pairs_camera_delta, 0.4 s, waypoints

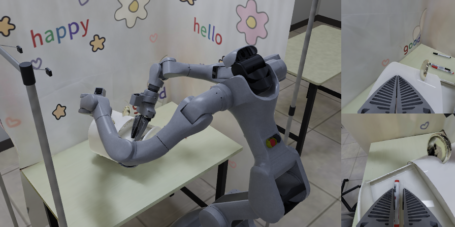R -171 112 1865, -36 93 12, -60 -33 73, 22. L -311 -1 1916, 9 12 99, 99 7 -10, 0. Camera 1332, 0 -83 -56

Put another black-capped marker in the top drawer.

R: position x=-1 y=-50 z=-19 rotation rx=-14.6 ry=+6.4 rz=+16.8 grip=+1 | L: rotation rx=+0.0 ry=+0.1 rz=-0.1
